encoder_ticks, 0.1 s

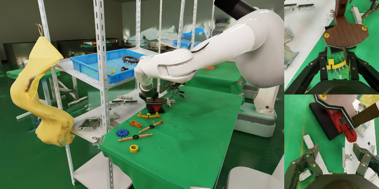R joints 68 -39 -44 68 -71 -54 -28, 472 -159 74, 38 63 -68, 85 5 53, 84. L joints -94 41 74 -69 61 53 -26, 476 76 123, 27 -70 -66, -90 -43 8, 40. Camera 2 988 551, 47 -81 -35, -86 -51 0
2826,1606,1543,2817,1244,1429,1732,84,974,2510,2885,1260,2743,2653,1747,40

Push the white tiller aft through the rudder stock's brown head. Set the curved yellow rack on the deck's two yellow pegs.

2889,1596,1518,2788,1210,1364,1664,85,866,2544,2972,1215,2860,2678,1579,41
